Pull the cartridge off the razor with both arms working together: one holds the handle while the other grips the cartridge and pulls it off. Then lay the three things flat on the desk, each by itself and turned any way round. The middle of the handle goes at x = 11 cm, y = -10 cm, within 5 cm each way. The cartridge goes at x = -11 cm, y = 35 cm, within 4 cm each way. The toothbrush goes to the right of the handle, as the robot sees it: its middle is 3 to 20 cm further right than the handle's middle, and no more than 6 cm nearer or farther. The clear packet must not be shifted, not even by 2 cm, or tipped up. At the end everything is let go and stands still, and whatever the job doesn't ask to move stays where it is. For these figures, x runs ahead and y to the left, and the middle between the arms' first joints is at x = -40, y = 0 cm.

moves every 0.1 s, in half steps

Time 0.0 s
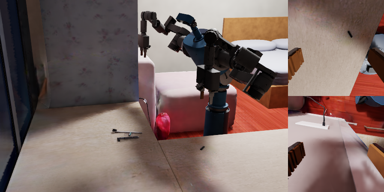C520 R499626825499600499533499406068 L576628593500600500464500593068

L490506505
L476512513499502504500
L452528525497504509500
L434540535495504513500
L417550546497504514500
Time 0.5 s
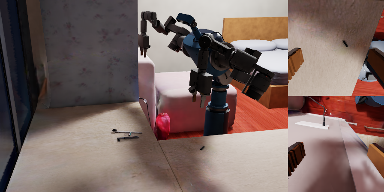C520 R499626825499600499533499406068 L564635598493600498464499593068

L405556550496506516500
L402560551494506517478
L404560552494506517478
L403558554494506515493
L403558554494506515500
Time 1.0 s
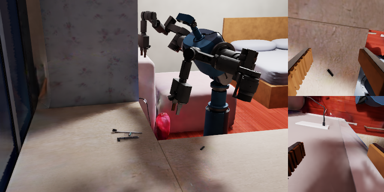C520 R499626825499600499533499406068 L538651610479597493468500595048

L403560554496506516500
L403560556496506516500
L403558556494506517500
L403558556494506517500
L405558557496506516500
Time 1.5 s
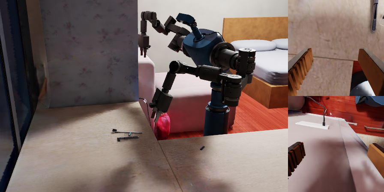C520 R499626825499600499533499406068 L512667622464593488471501596048

L404558558496506516500
L405558557496506516500
L407558555497506514500
L417558552498504510500
L424558549499504508500
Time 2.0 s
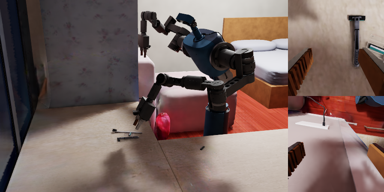C520 R499626825499600499533499406068 L490682632454588486474501597047

L438552541
L449546534
L465530525
L479516522
L489504513
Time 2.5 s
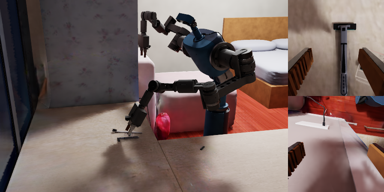C520 R499626825499600499533499406068 L478693638452587486475501597047

L495498509
L498496506
L497496508
L498496506
L498496506
L499498504
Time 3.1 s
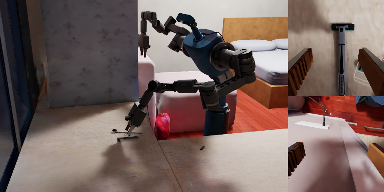C520 R499626825499600499533499406068 L478693639452587487475501597047

hold
hold
R509504476499504497500 L497508503500500500481
R515508452499506497500 L492516505500500500481
R527516420498508495500 L486528510500502500493
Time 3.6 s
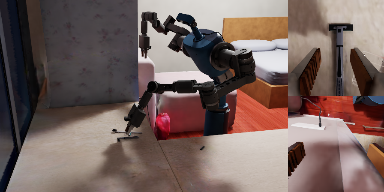C520 R502627818500600498528498404068 L476695640452587487476501597030

R534522395496512494500 L481538510
R536524390494512493500 L483536506
R538526390494512493500 L486528503
R538532390494512493500 L491520501
R538534392494512493500 L493512502
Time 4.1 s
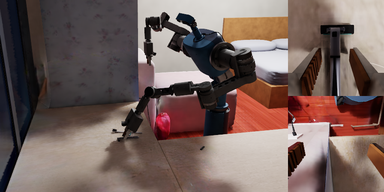C520 R510634791504600492516492402068 L473702640452587487476501597029

R536538392490514492500 L497506501500502500472
R536540392488514493500 L499502502500502500472
R535542394488516493500 L500500500500500500490
R532546395486516493500 L500500500500500500490
R531548394483518489500 L500500500500500500490
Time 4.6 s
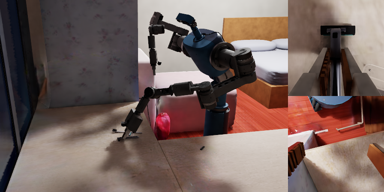C520 R519644762509597479499479402068 L472703641451587488477501597011

R528550395479520488500
R528552395476522485500 L500496500
R526554395475524482500 L500492500
R526554395472526479500 L499482502
R526554395467526475500 L500476500
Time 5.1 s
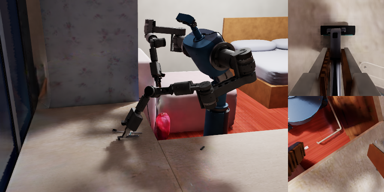C520 R526659730516586451469457415068 L472701641452587488478501597011

R526552401465528468500 L502470501500498500490
R528552406464528463500 L506468502500496500490
R522548417465528462500 L513472505500490500490
R517546425466528460500 L520478509500484500490
R503542433466530460500 L529484515497478501490
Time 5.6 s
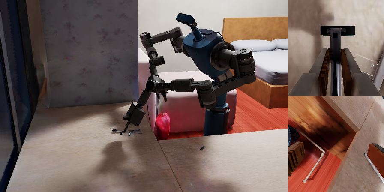C520 R531671707524557421433450444068 L476693643453587483467500594011

R495538438466530460500 L534488517497474501490
R480532446467534462500 L535490519500474500490
R470528448468540465500 L537490522500474500490
R469524450473544469481 L537492522500474500490
R470522453475546469481 L537492520500472500490
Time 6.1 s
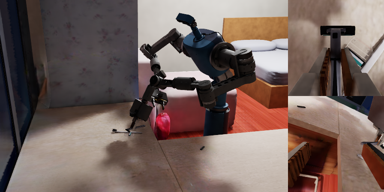C520 R524678692504525403407465487054 L485691647458586471443500582011

R474518454481548472494 L539490521498472499490
R478516456486550467500 L539490523498474499490
R482516457493550468500 L537490522500474500490
R484516458498550470500 L537490522500472500490
R484516462505550470500 L533492521500476500490
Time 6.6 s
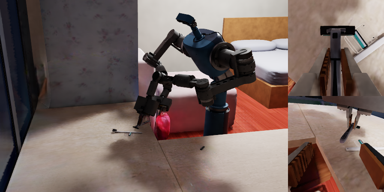C520 R517682682468520407405488530051 L495688652466586461425500566011

R485514465508550471500 L530492517500480500490
R491506473508538477500 L521494512500486500490
R496500482508526484500 L512496509501492498490
R497500490505512491500 L505498504
R502496494
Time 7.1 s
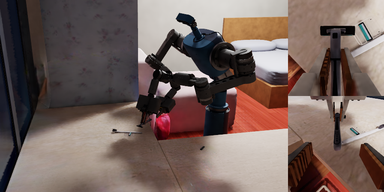C520 R515684676447534422418501557051 L500687655472586458418501557011

hold
hold
hold
R496504494499500502479
R492508488499500502479
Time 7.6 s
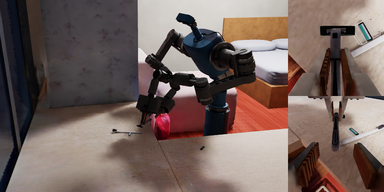C520 R514685676447534422418500557037 L500687655472586458418501557011

R483516477499502502493
R478520468
R477516464497500501500
R477512464
R480506467
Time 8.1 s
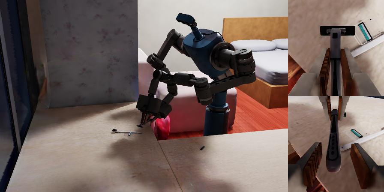C520 R507690668446532423418500558031 L500687655472586458418501557011

R483500470
R489496479
R492496486
R496498492500500500469
R499500497500500500469
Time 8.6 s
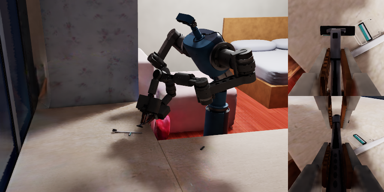C520 R505690664446532422418500557011 L500687655472586458418501557011

R500500500500500500489
R500500500499500502489
R500500500500500500489
hold
hold
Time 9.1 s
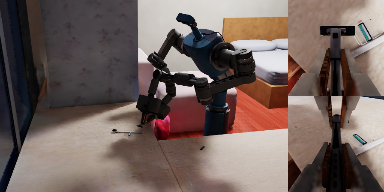C520 R505690663446532422418500557011 L500687655472586458418501557011

hold
hold
L500500500500500500540
L500500500500500500540
L500500500500500500527
L500500500500500500506
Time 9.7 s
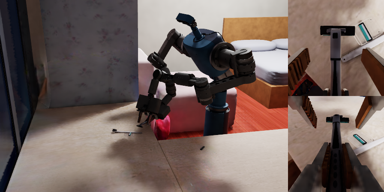C520 R505690663446532422418500557011 L500687655472586458418501557055

hold
hold
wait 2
L497502497503500499500
L494504493506500496500
L490506488512498492500
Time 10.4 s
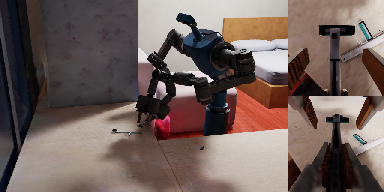C520 R505690663446532422418500557011 L499688655474589461418501557056

L485510482517498489500
L482510479517498487500
L482508479518498485500
L486506486514498490500
L491504495510498495500
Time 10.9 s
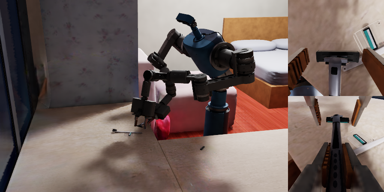C520 R505690663446532422418500557011 L495690649485595474417502556056

L496502499
hold
hold
hold
L500500500500502500494
L497500501500500500494
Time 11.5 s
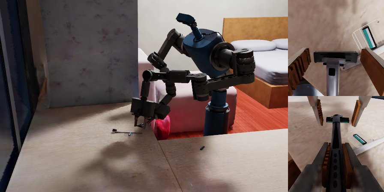C520 R505690663446532422418500557011 L495691649485596476417502556052

L497500501500500500460
L500498500500500500460
L500500500500500500462
L500500500500500500463
L500500500500500500463
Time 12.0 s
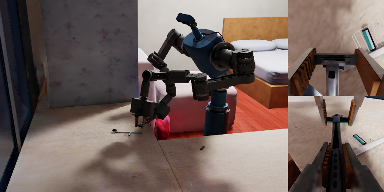C520 R505689663446532422418500557011 L495690649485596475417501556039

L500504500
L500508500
L500512500
L500516500
L500514500
L500510500
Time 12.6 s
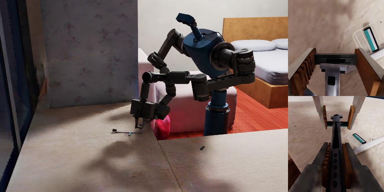C520 R505690664446532423418500557011 L494693649485596476417501556039

L500506500
hold
hold
hold
R503500503
R506500507
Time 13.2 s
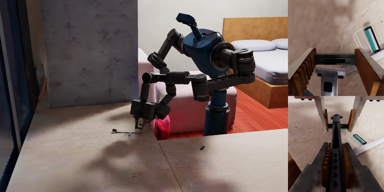C520 R506690664446532422418500557011 L494694649485596476417501556039

R509502516
R513502524
R504502536 L510500491
R495502543 L519500484
R474504552500504500490 L540500461
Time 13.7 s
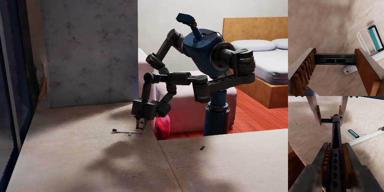C520 R506689672446532422418500558011 L497694648484596476417501556039

R457506559500506500490 L560500447
R448508560501514498490 L577500430
R442508560503522497490 L586500423
R443510556504528495490 L592502425
R443512556504534495490 L595502433503498499490
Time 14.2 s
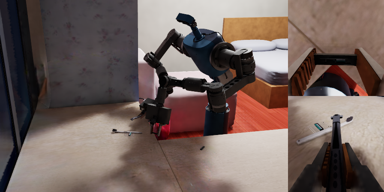C520 R492692688433535435431501572011 L519694631484596477418500557039

R444512554504536495490 L600504449508494495490
R446512553504536495490 L607506465512492492490
R449514552504534495490 L612506479514490492490
R452514549502532494490 L614508486516490491490
R465520538501522496490 L604514489514492490490
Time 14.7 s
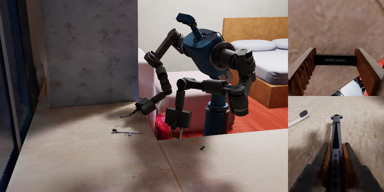C520 R479695700419540458455501589011 L545695625492599486414500551039

R474524529503514499490 L593518490512490492490
R484526520502508501490 L569526493508494495490
R494526511 L549530495505496498490
R500522506 L527526497
R501514503 L511522498
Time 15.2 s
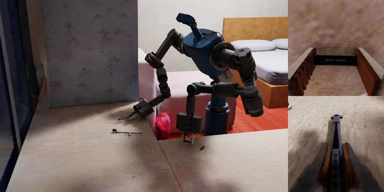C520 R475702705416541464461500592011 L561702623497600493412500547039

R500508500 L504514501
R500504500 L502508501
hold
hold
hold
hold
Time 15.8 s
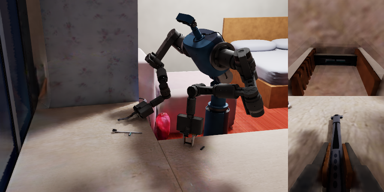C520 R475702705416540464461500592011 L562704623497600493412501547039

R500502500498500499519 L500500500500500500514
R500500500498500499519 L500500500500500500514
R501500498500500500507 L500500500500500500509
hold
hold
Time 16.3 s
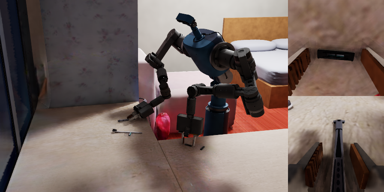C520 R476702705416540463460501592029 L562704623497600493412501547053

hold
R505496504 L500492500
R512490507 L498484499
R527480514 L488468504
R537474520 L480456508
R546472543500496500500 L459448519
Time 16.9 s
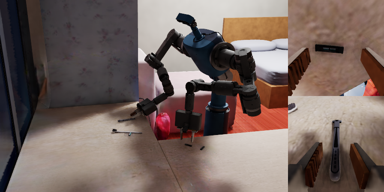C520 R481699708416541464461501592029 L560698624497600493411500546053

R554470561499492502500 L441446532499504502500
R556476587499490504500 L427458541495514507500
R557480600499488504500 L420470545494520511500
R555484610499486504500 L423486542492530516483
R557484612499484504500 L426496539488538521483
